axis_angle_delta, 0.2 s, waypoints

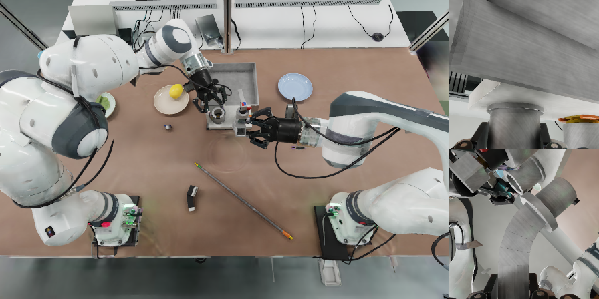R 227 -32 390, 19 97 -17, -64 -1 -76, 31. L 338 50 284, -74 -41 -53, 50 -86 -3, 49. Camera -54 20 937, 35 1 -94, -1 -100 -1

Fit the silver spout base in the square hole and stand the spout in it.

right position: 0.0 0.0 0.0; gripper: 0.0
left position: -0.1 0.2 1.2; rotation: 0.14 0.91 0.39 0.8; gripper: 0.9
